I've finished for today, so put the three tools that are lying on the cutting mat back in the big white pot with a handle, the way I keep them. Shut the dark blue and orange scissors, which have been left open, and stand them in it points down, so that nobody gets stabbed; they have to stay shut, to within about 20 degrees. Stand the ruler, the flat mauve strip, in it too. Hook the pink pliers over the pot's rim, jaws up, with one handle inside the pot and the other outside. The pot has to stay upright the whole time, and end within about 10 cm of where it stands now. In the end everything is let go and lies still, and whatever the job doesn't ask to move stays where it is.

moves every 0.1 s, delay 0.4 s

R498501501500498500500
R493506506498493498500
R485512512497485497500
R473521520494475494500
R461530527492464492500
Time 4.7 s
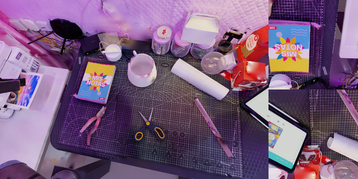C570 R606603261509587548402500519087 L399604296507587549401498516088

R447539533491453489500
R432548537490443487500
R417556537489434485500
R402563535489427483500
R388569529489421482500
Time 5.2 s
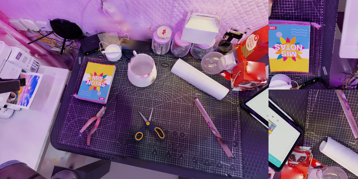C570 R599608267503589545400505496087 L399604296507587549401498516088

R411555520492438486500
R402558512493435486500
R394562503493431485500
R381569494493423484500
R404556492495438487500
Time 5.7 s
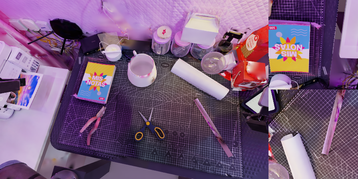C570 R572626277490594531430516430087 L399604296507587549401498516088

R399559482495435487500
R397561472495434487500
R391565461495429487500
R414551466496444490500
R417551459496443490500
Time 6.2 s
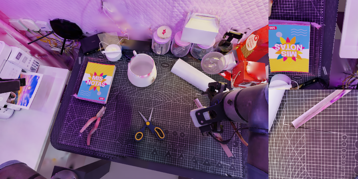C570 R542644277487598516493516401087 L399604296507587549401498516088

R423549454497445490500
R426549450497446490500
R433546450497449491500
R444539455497457492500
R460529465498468494500
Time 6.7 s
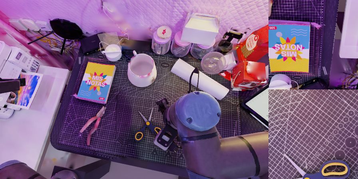C570 R514660267492600505555508417087 L399604296507587549401498516088

R474519476499479496500
R486511486499488498500
R493506493500493499500
R497503497500497500500
R498502498
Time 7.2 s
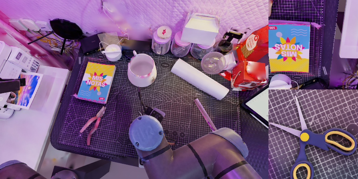C570 R496672254499600500587501450087 L399604296507587549401498516088

hold
hold
hold
hold
hold
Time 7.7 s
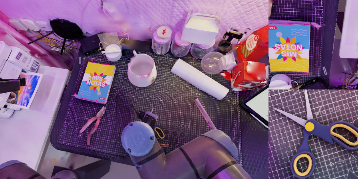C570 R495674252500600500589500455087 L399604296507587549401498516088

R500502503500499500500
R500508509500495500500
R501519519500489500500
R502531529500482500500
R504542539500476500500
R506553546500471500500
R509560549500468500500
R511564549500467500500
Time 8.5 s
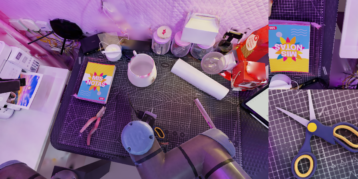C570 R494677255500600500592500460087 L399604296507587549401498516088

R513564547500467500500
R513561541500469500500
R513553534500474500500
R510540526500480500500
R507526517500487500500
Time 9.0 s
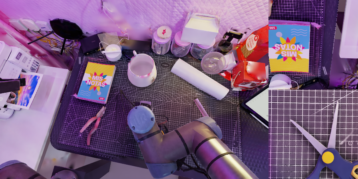C570 R496694268500600500600500491087 L399604296507587549401498516088

R505515511500493500500
R503507506501496500500
R502503504
R501501503
R501500502
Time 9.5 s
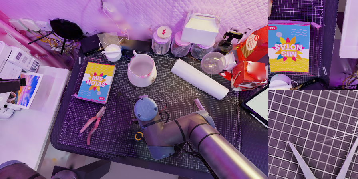C570 R499707276500600499599500513087 L399604296507587549401498516088

hold
hold
hold
hold
hold
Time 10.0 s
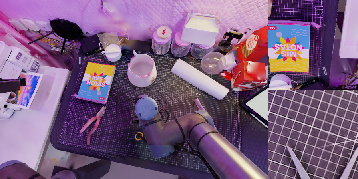C570 R500708277500600500599500515087 L399604296507587549401498516088

hold
R500501500
hold
R500502500
R500503500
R500503500
R500503500
R500503499
R501504499
R501504499
R501504499
R500504499
R500504499
